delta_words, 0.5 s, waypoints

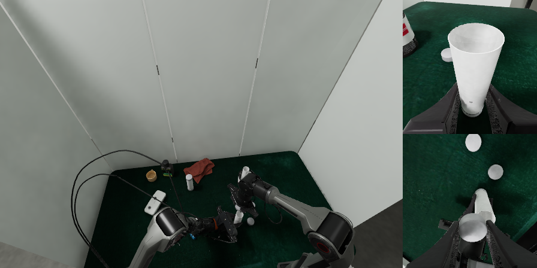R 145 812 344, -4 100 6, 58 7 -81, 34. L 146 928 324, 85 43 31, 35 0 -94, 31. Camera 975, -2 71 70, 100 3 0

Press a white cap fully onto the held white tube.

R right 5 down 7 near 18 tipnear 3 cw 5 tipright 2 close 34 L close 31
